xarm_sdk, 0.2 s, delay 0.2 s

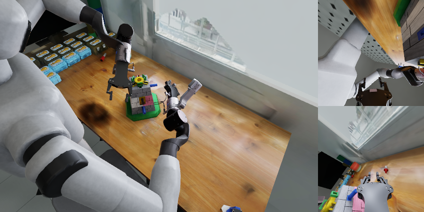R 545 -66 133, 72 67 -16, 40 -59 -70, 22. L 251 -50 262, -67 -57 -47, 74 -56 -38, 51. Camera 49 -447 735, 45 43 -78, 69 -73 0
right.set_servo_cartesian([545.0, -66.0, 132.6, -102.7, -44.0, -38.0])
right.set_gripper_position(269)
left.set_servo_cartesian([251.1, -50.3, 262.4, -141.4, 52.9, 85.2])
left.set_gripper_position(618)

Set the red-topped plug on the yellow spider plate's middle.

right.set_servo_cartesian([561.3, -69.6, 135.8, -106.3, -60.9, -36.3])
right.set_gripper_position(282)
left.set_servo_cartesian([228.5, -56.4, 277.7, -111.9, 58.1, 114.5])
left.set_gripper_position(626)
